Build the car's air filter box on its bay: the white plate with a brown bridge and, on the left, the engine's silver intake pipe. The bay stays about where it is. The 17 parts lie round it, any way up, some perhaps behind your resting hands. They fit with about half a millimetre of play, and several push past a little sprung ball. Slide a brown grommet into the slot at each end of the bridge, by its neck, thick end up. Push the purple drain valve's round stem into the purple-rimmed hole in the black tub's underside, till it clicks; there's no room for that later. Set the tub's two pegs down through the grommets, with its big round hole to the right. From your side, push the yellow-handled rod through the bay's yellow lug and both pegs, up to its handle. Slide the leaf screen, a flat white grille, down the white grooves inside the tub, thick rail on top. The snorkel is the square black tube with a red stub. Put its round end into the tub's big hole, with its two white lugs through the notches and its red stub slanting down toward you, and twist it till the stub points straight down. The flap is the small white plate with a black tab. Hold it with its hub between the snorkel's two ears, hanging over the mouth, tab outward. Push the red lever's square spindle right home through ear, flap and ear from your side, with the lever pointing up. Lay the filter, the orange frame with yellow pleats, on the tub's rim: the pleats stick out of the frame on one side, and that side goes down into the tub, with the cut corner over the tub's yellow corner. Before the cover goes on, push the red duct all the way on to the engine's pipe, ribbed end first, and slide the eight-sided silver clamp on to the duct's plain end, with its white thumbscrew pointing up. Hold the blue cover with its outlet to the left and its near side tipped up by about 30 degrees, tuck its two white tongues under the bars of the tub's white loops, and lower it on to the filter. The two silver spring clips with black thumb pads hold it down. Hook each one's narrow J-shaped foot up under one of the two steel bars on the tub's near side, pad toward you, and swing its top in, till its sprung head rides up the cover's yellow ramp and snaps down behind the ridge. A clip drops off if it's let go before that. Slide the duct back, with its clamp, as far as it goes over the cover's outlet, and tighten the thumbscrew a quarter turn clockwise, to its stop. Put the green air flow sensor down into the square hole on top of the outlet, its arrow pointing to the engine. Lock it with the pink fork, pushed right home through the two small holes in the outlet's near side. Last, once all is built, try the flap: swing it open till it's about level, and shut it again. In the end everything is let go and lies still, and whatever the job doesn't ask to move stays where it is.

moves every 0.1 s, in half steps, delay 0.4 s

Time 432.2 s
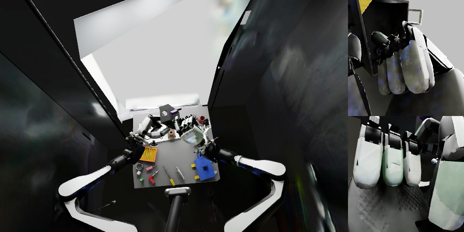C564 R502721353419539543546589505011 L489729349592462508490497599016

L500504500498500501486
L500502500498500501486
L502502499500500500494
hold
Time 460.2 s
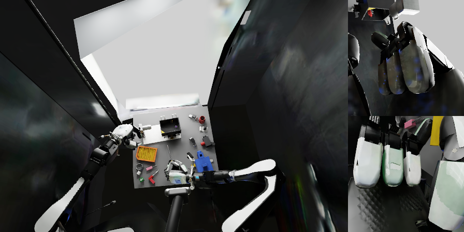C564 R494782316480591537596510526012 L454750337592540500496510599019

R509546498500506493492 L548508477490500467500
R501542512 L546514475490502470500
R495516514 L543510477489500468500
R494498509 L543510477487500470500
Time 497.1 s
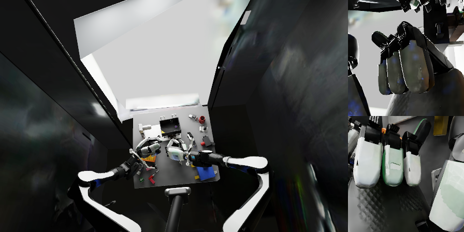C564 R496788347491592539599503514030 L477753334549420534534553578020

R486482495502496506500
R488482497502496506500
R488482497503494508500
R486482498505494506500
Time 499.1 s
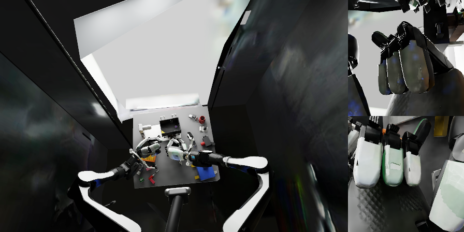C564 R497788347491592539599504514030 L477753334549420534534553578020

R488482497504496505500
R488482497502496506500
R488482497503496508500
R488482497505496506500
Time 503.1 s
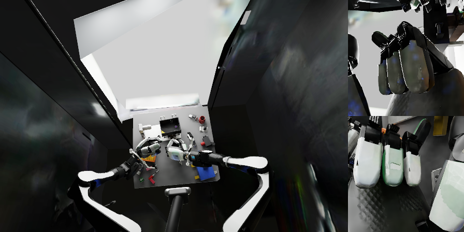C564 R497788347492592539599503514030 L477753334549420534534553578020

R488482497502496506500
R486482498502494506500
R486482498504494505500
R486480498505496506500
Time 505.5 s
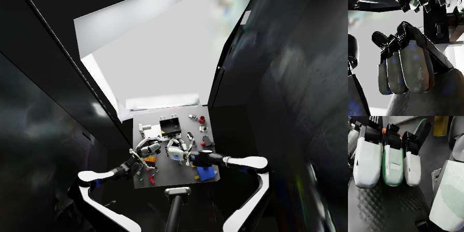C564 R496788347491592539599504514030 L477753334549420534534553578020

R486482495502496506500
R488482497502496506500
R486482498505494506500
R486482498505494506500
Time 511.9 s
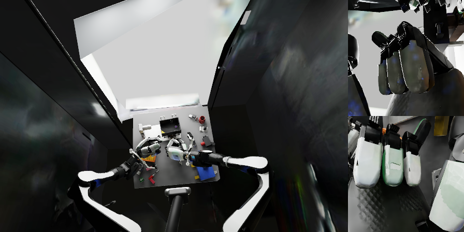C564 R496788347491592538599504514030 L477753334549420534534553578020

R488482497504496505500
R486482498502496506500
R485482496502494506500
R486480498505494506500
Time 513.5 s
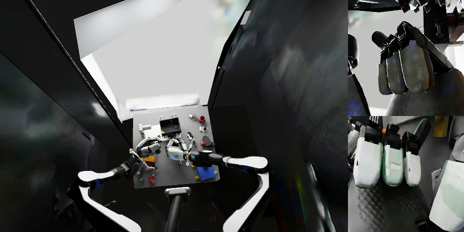C564 R497788347491592539599503514030 L477753334549420534534553578020

R486480498505494506500
R486482498505496506500
R486482498504496505500
R488482497502496506500
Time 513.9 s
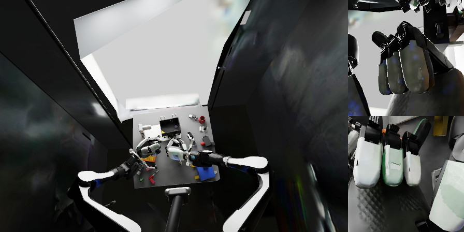C564 R496788346491592538599504514030 L477753334549420534534553578020

R488482497502496506500
R488482497503496508500
R486482498505496506500
R486482498504496505500
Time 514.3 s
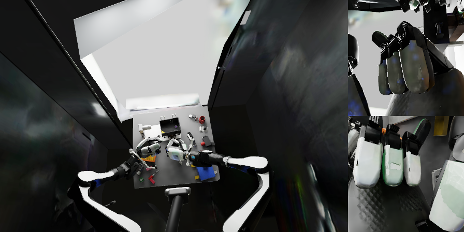C564 R496788347491592539599503514030 L477753334549420534534553578020

R488482497502496506500
R488482497502496506500
R485482496503496508500
R485482496505494506500
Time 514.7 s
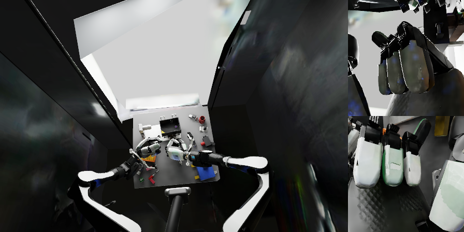C564 R496788347491592539599503514030 L477753334549420534534553578020

R485482496502494506500
R488482497502496506500
R487480500505496506500
R486480498505496506500
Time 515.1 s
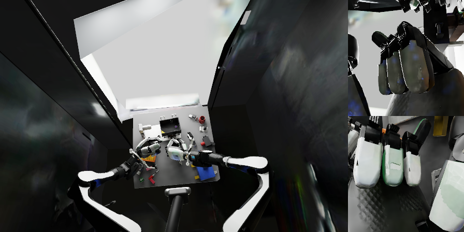C564 R496788347491592539599504514030 L477753334549420534534553578020

R488482497504496505500
R488482497502496506500
R486482498502496506500
R486482498503496508500
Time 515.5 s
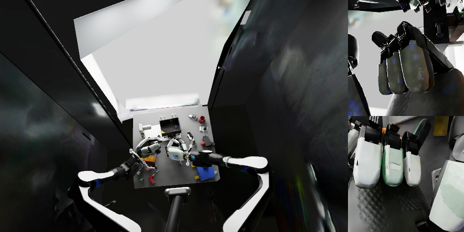C564 R496788347491592539599503514030 L477753334549420534534553578020

R486482498505496506500
R486482495504496505500
R488482497502496506500
R488482497502494506500
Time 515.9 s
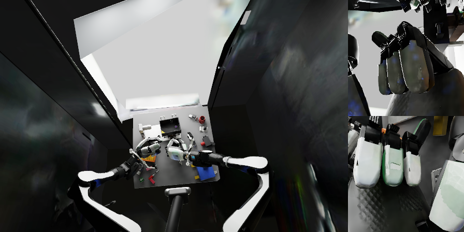C564 R497788347491592538599503514030 L477753334549420534534553578020

R486482498505494506500
R486480498505496506500
R486482498502496506500
R486482498502496506500
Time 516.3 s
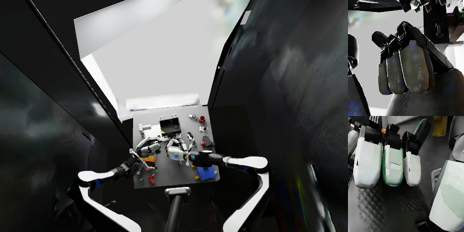C564 R497788346492592538599503514030 L477753334549420534534553578020

R488482497505496506500
R488480497505496506500
R486482495502496506500
R486482498502496506500
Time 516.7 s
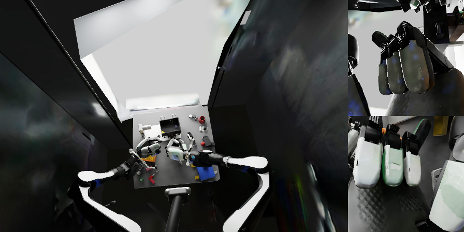C564 R496788346491592538599504514030 L477753334549420534534553578020

R486482498502496506500
R488482497504496505500
R488482497505496506500
R486482498503496508500
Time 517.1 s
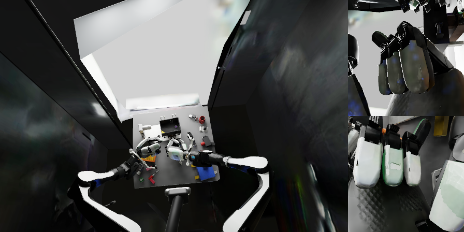C564 R496788347491592539599504514030 L477753334549420534534553578020

R485482496502494506500
R485482496504494505500
R486480498505496506500
R488482497503496508500
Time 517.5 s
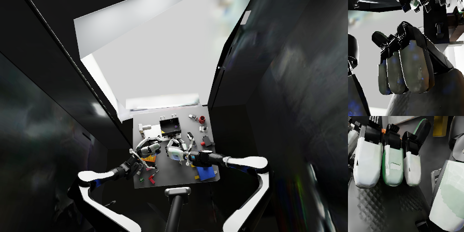C564 R497788347491592539599503514030 L477753334549420534534553578020

R488482497502496506500
R486482498502496506500
R486482498504496505500
R488482497505496506500
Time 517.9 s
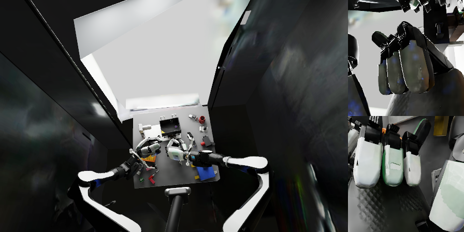C564 R496788347491592539599503514030 L477753334549420534534553578020

R488482497505496506500
R488482497502496506500
R486482495502496506500
R486482498502496506500
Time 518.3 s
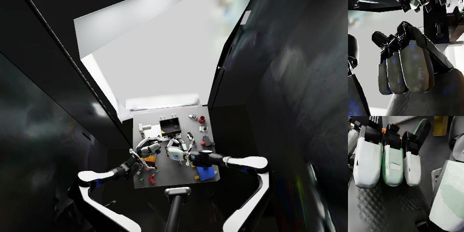C564 R497788347492592539599503514030 L477753334549420534534553578020

R485482496502494506500
R486482498505494506500
R487480500505496506500
R488482497502496506500
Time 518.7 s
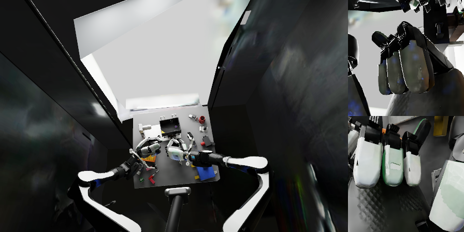C564 R496788347491592538599504514030 L477753334549420534534553578020

R488482497502496506500
R486482498505496506500
R486482498505496506500
R486482495502496506500
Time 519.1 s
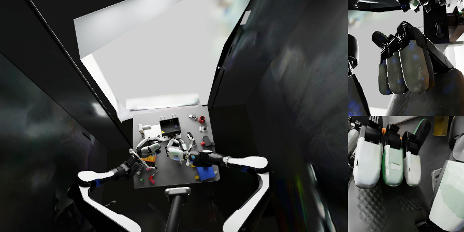C564 R496788346491592538599504514030 L477753334549420534534553578020

R486482495502496506500
R488482497504496505500
R486482498504496505500
R486482498503496508500
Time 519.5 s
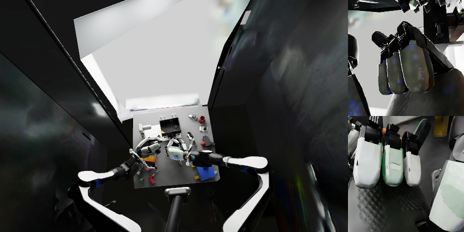C564 R496788347491592539599504514030 L477753334549420534534553578020

R488482497503496508500
R486480495502494506500
R488482497502496506500
R486480498505496506500
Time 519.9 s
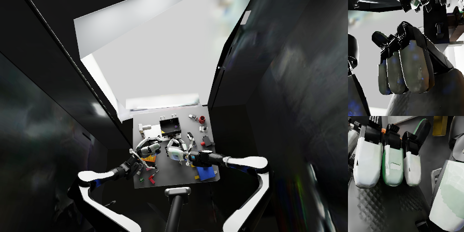C564 R497788347492592539599503514030 L477753334549420534534553578020

R486482498505496506500
R486482498504496505500
R488482497502496506500
R488482497502496506500
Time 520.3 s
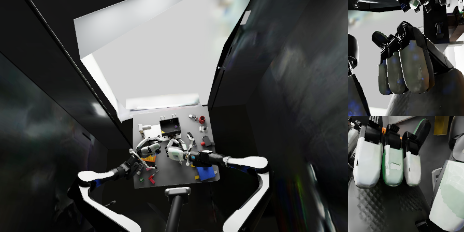C564 R496788347491592539599504514030 L477753334549420534534553578020

R485482496503494508500
R485482496505494506500
R486482498504496505500
R489482498502496506500
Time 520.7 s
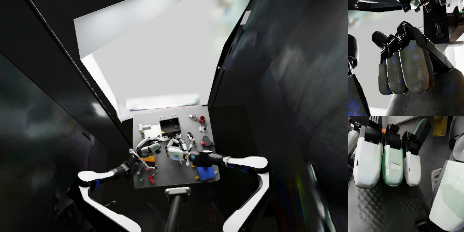C564 R497788347492592539599503514030 L477753334549420534534553578020

R488482497502496506500
R486480498505496506500
R486482498505496506500
R486482495502496506500
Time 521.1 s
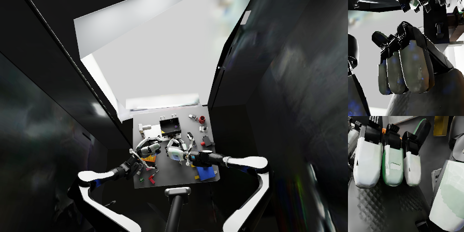C564 R497788347491592539599503514030 L477753334549420534534553578020

R486482495502496506500
R488482497504496505500
R486482498505496506500
R486482498503494508500
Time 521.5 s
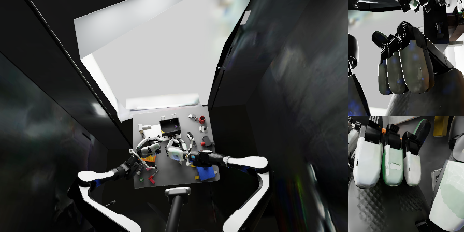C564 R497788347491592539599503514030 L477753334549420534534553578020

R486482495502496506500
R486480498504496505500
R488482497502496506500
R486482498503496508500
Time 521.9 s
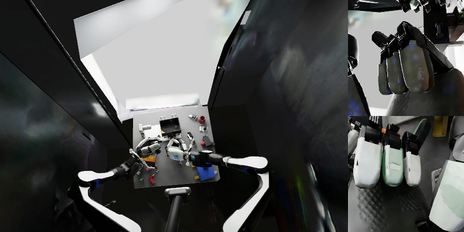C564 R496788347491592539599503514030 L477753334549420534534553578020

R486482498505496506500
R485482496502494506500
R488482497502494506500
R487480500505496506500
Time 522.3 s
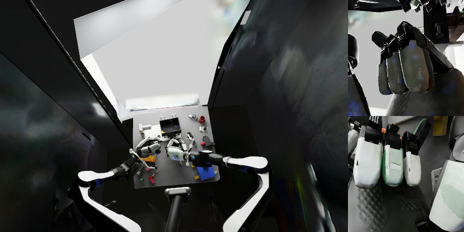C564 R496788347491592539599503514030 L477753334549420534534553578020

R486480498505496506500
R486482495502496506500
R488482497504496505500
R488482497505496506500
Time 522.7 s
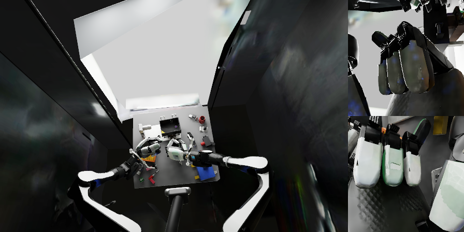C564 R496788346491592538599503514030 L477753334549420534534553578020

R485482496503496508500
R485482496502496506500
R488482497502496506500
R488482497502496506500
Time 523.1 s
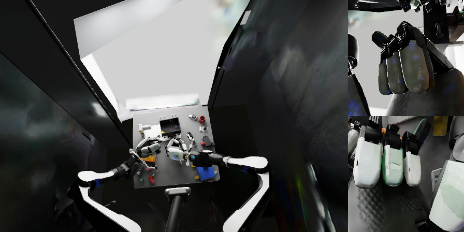C564 R497788347492592539599503514030 L477753334549420534534553578020

R486482498504494505500
R485482496505494506500
R492470499502498503500
R500460500498500501500
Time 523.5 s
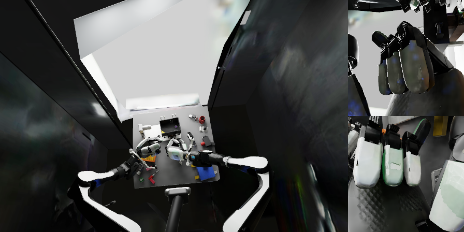C564 R497788347491592538599503514030 L477753334549420534534553578020

R499444498502496503500
R495436494506492505500
R501448469509486506483
R507460447512480506483
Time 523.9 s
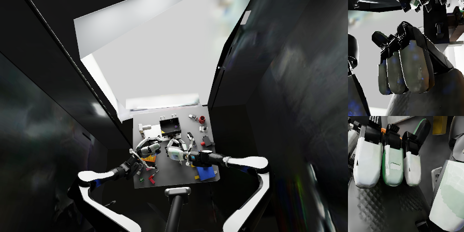C564 R497788346493593537599502513030 L477753334549420534534553578020

R511478432509478508490
R511486434506482508500
R508488444503486508500
R501486459503490508500
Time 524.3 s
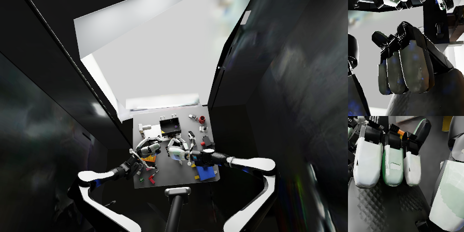C564 R498780343491592539598502517025 L477753334549420534534553578020

R495492471504488509500
R492500476504488509500
R490502480504488509500
R490500483503490508500
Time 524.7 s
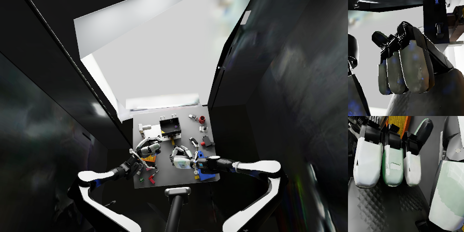C564 R502781333487590541596502527018 L477753334549420534534553578020

R486496485503490508500
R486496485503490508500
R486496485506490508500
R488494487503492508500
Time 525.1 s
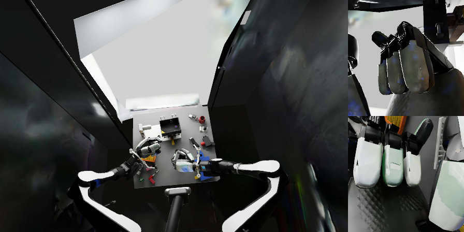C564 R503784329483589542595503532018 L477753334549420534534553578020

R486488491500494507500
R484480495503496508500
R486478495503496508500
R486480495500496507500
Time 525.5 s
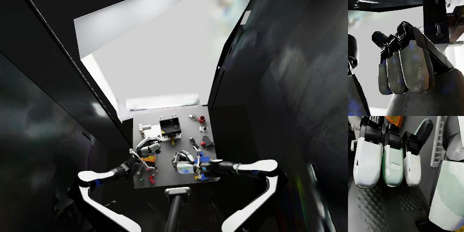C564 R503786327481588543594503535018 L477753334549420534534553578021

R486482495502496506500
R486480495503496508500
R486482495503496508500
R486482495503496508500
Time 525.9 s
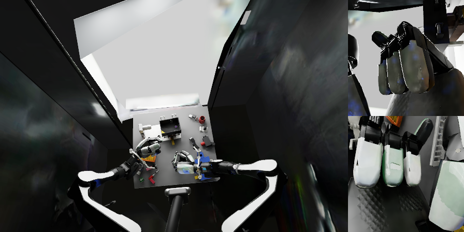C564 R503786327481589542594503535018 L477753334549420534534553578021

R488482494502496506500
R488482494502496506500
R486482495502496506500
R486482495502496506500
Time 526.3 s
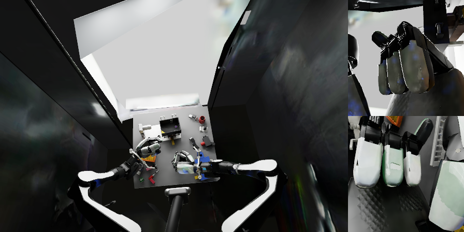C564 R503786328481588543594503535018 L477753334549420534534553578021

R488482494502496506500
R486480495502496509500
R486482495502496509500
R486482495503496508500
R489482496502496506500
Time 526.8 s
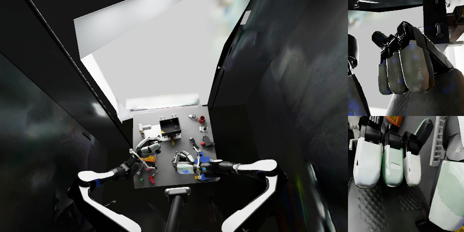C564 R503786327481588543594503535018 L477753334549420534534553578021

R488482494502496506500
R488482497502496506500
R488482497502496506500
R486482495503496508500
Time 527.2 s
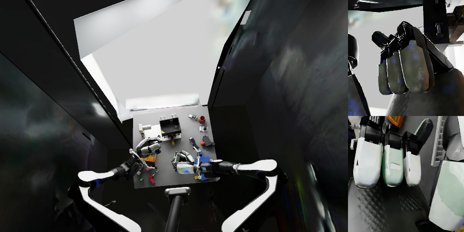C564 R503786327480588543594503535018 L477753334549420534534553578021

R488482494503496508500
R488482494502496506500
R488482494502496506500
R488482497502496506500
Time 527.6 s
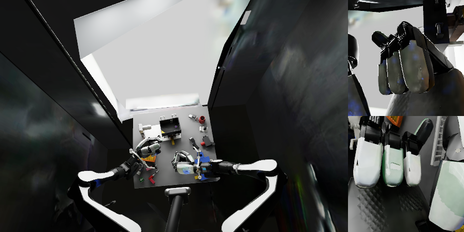C564 R503786327481588543593503535018 L477753334549420534534553578021

R486482495502496506500
R486482495502496506500
R489482496503496508500
R486482495503496508500
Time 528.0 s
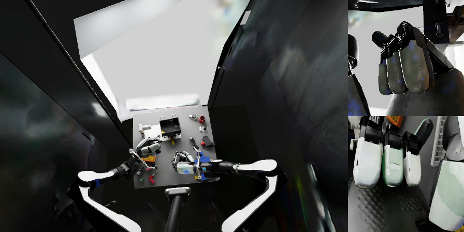C564 R503786327481588543594503535018 L477753334549420534534553578021

R486482495500496507500
R488482494500496507500
R489482496503496508500
R488482497503496508500
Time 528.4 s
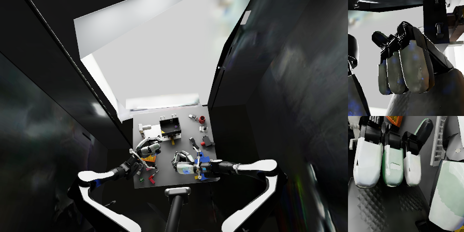C564 R503786327481588543593503535018 L477753334549420534534553578021

R486482495502496506500
R489482496502496506500
R489482496502496506500
R486482495502496506500
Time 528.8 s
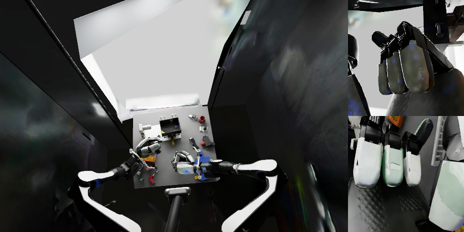C564 R503786327480588543593504535018 L477753334549420534534553578021

R486482495502496506500
R486482495502496506500
R486482495503496508500
R486480495503496508500
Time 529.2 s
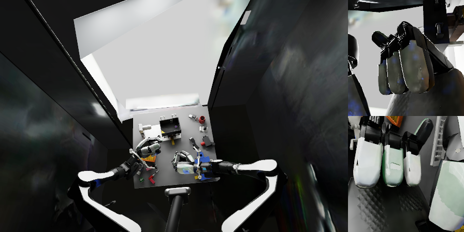C564 R503786327481588543594503535018 L477753334549420534534553578021

R488482494502496506500
R488482494502496506500
R488482494502496506500
R486482495503496508500
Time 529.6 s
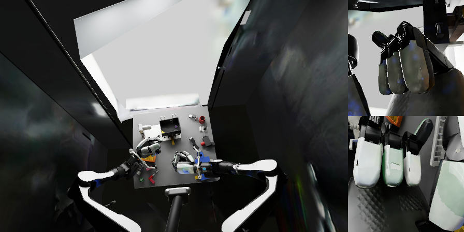C564 R503786327481588543594503535018 L477753334549420534534553578021

R486482495503496508500
R486482495500496507500
R488482494500496507500
R488482497503496508500
R488482497503496508500
